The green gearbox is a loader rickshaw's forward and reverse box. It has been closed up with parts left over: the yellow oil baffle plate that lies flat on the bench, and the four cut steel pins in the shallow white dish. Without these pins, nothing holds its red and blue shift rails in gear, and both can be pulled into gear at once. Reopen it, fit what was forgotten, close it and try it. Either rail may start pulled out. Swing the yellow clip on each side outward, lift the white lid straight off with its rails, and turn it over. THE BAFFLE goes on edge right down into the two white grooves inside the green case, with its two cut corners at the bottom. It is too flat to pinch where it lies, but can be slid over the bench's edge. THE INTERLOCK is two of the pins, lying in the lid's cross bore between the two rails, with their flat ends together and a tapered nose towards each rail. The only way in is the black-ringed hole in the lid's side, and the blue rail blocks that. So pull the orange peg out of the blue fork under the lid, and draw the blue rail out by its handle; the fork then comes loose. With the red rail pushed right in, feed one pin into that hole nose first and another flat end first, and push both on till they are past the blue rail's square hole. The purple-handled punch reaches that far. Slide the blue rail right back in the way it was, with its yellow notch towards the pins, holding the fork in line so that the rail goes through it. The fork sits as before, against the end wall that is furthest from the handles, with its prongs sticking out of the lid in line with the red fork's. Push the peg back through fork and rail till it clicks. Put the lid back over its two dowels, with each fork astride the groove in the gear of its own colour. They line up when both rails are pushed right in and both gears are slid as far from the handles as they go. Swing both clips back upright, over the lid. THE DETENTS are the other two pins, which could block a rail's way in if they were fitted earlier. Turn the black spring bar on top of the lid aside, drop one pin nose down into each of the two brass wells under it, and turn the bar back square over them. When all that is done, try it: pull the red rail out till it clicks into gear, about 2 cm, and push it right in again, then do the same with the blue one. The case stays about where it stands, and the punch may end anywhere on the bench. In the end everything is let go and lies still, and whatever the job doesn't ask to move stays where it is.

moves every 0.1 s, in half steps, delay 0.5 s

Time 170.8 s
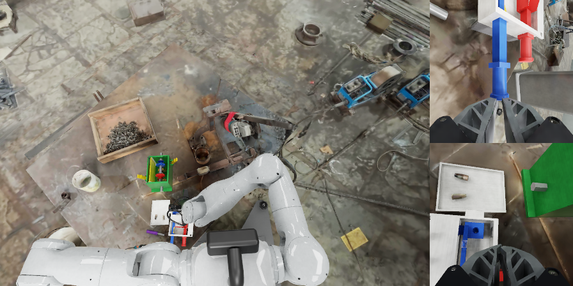C566 R453781303459587528505471596003e544689314 L445787245571568520570429495004e387665246

L503500528
L502500532
L502500534
L502500534
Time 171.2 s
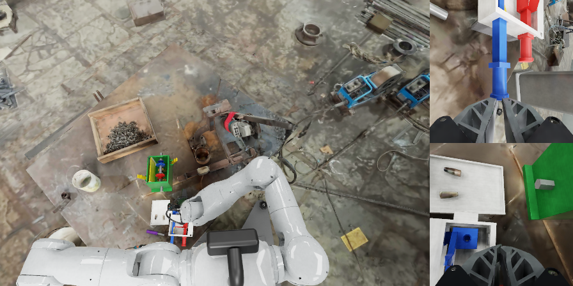C566 R451786305459587528505471596002e541692313 L445787245571568519570429495004e387665246

L502498534
L502498536
L503500530
L501500524
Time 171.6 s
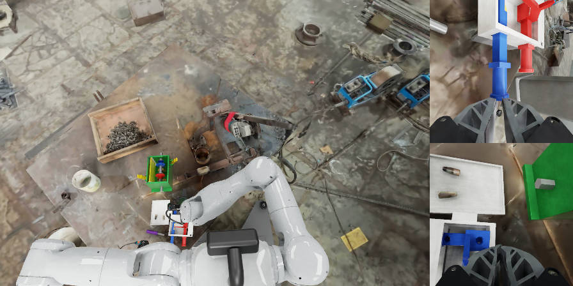C566 R451786305459587528505471596002e541692313 L446787250571568519570429495004e388664246

L501498516
L502500510
L502500506
L502500506
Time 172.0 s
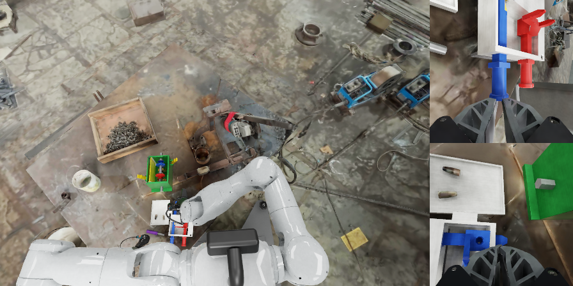C566 R451786305459587529505471596002e541692313 L446787256571568519570429495004e388664246

L502500506
L500500506
L500500506
L502500506
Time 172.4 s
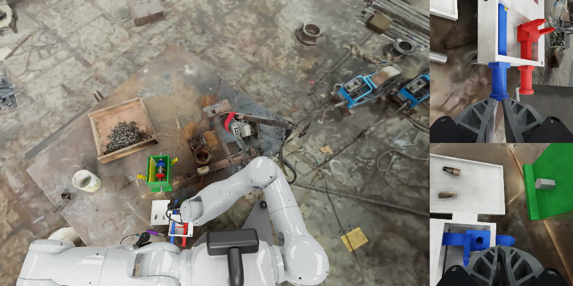C566 R451786305459587528505471596001e541692313 L446787257571568519570429495004e388663246

L502500506
L500500506
L500500506
L502500506
L502500506
L500500506
L500500506
L502500506
L502500506
L500500506
L500500506
L502500506
L502500506
L500500506
L500500506
L502500506
L502500506
L500500506
L500500506
L494492494
L489486479500500498500
R502490508500500500505 L473460485502506500513
R505478518500500500505 L460438496504512502513
R515450521500500500505 L467434526518534509506
R521426521 L480438547529552513500
R540434502490502496500 L520456577543554512500
R559450487478504489500 L556476591549554512500
R577466478473506485500 L577484598554554509500
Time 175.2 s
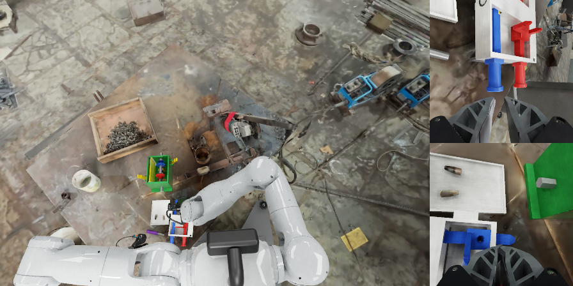C566 R452785305459587527504473596002e543690314 L441779255571568518570429490016e391656249

R588476470469504485500 L577484600556554507500
R591484472478504489538e560446499 L569482597556554505500
R589484478490504494538e558442495 L560478595556556505500
R579488486498500496523 L548484586548550504500
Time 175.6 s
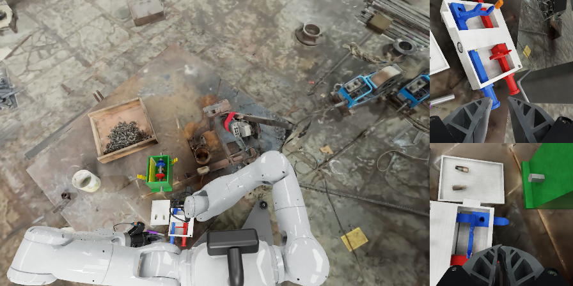C566 R462775302465592517503483598002e552683316 L443771269569572510564446446017e395646252

R562490491502502500505 L540492578542542504500
R540492496 L540516550526526503500
R524494501e514472495 L541538526512510501500
R510494508e498472496 L532536510
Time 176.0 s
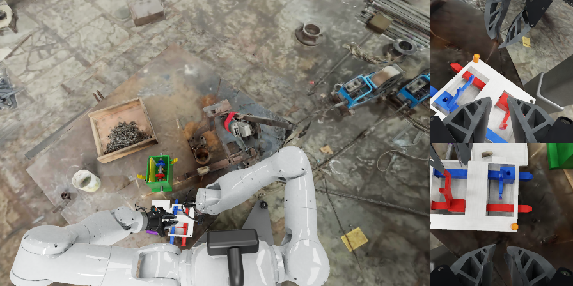C566 R481772293474597500504501600034e564676316 L457768288570571510534479408017e393651251

R503496514 L520526505e490550496
R495496512 L508514500e498522502
R496496510 L500508498
R495496512 L496504500
